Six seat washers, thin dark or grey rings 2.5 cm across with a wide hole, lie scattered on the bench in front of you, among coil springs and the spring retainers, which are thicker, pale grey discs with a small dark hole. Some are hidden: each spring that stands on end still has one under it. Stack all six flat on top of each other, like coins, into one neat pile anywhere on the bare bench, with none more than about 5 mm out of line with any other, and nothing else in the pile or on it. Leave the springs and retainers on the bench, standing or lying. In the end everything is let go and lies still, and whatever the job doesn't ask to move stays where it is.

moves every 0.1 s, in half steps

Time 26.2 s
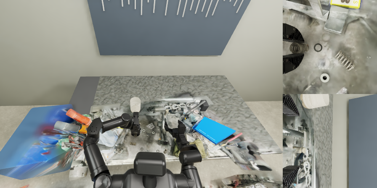C548 R572743392486526595599501514106e585773271 L496790376500600500600500502026e428705334

L498508488
L499506493
L499506497
L500504500500500500516
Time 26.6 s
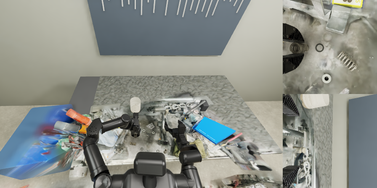C548 R572743392486526595599501514106e585773271 L496791375500600500600500502026e427705334

L500504500500500500516
L500502500500500500514
L500502500500500500506
hold
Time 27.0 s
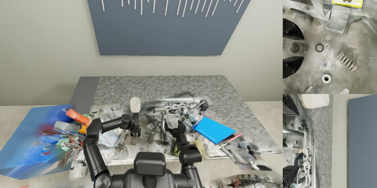C548 R572743392486526595599501514106e585773271 L496791375500600500600500501040e427706334

hold
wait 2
L500502520
L500502535
L499500537
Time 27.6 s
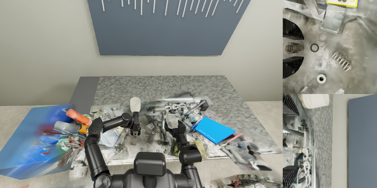C548 R572743392486526595599501514106e585773271 L496792379500600500600500502040e429706335

L500500520
L500504515
L501508513
L500510515
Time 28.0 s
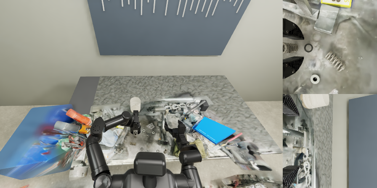C548 R572743392486526595599501514106e585773271 L496793382500600501600500502040e432706336

L500510511
L500510511
L500510511
L502508512
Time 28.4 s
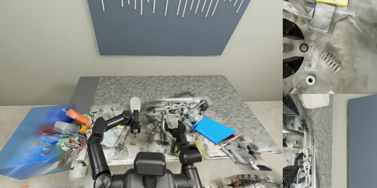C548 R572743392486526595599501514106e585773271 L496794385500600501600500502040e434707337

L500506509
L501502503
L500500500
hold
